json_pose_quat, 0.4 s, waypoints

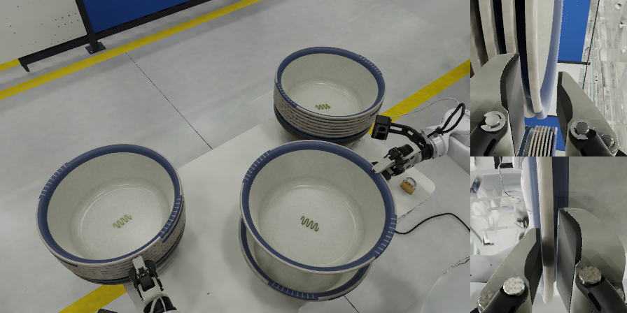R 399 -162 300, 14 98 -13, -2 -13 -99, 9. L 536 423 246, 99 -7 -14, 14 -1 99, 20. Camera 145 430 1043, 51 -35 -78, -56 -83 0
{"right": {"position": [0.399, -0.162, 0.300], "rotation": [0.659, -0.749, 0.055, -0.046], "gripper": 0.009}, "left": {"position": [0.536, 0.423, 0.246], "rotation": [0.480, 0.554, 0.513, 0.447], "gripper": 0.020}}

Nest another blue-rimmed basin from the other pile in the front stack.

{"right": {"position": [0.398, -0.159, 0.249], "rotation": [0.654, -0.753, 0.054, -0.047], "gripper": 0.000}, "left": {"position": [0.557, 0.421, 0.248]}}
